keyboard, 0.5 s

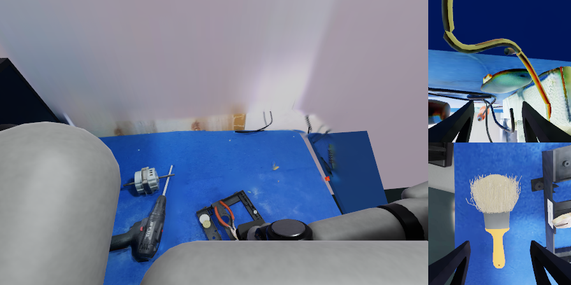R 96 572 153, 0 100 0, -26 0 96, 59. L -415 614 77, -15 73 67, -98 0 -22, 47. Base. Camera 643, 0 73 69, 100 0 0

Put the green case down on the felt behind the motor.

L> f1 s2 k1 q1 x1
